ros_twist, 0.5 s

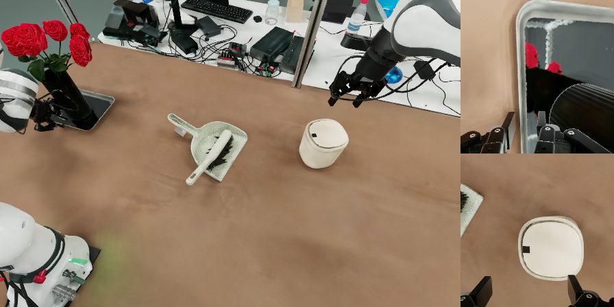R 624 -134 266, -13 22 -97, 47 -84 -26, 85. L 437 879 27, 36 1 -93, 93 3 36, 26. Camera 21 10 798, 53 18 -83, 32 -95 0

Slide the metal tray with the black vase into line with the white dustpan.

right_twist: {linear: {x: 0.000, y: 0.000, z: 0.000}, angular: {x: 0.00, y: 0.00, z: 0.00}}
right_gripper: {position: 0.084}
left_twist: {linear: {x: -0.093, y: -0.001, z: 0.099}, angular: {x: 0.00, y: 0.00, z: 0.00}}
left_gripper: {position: 0.030}
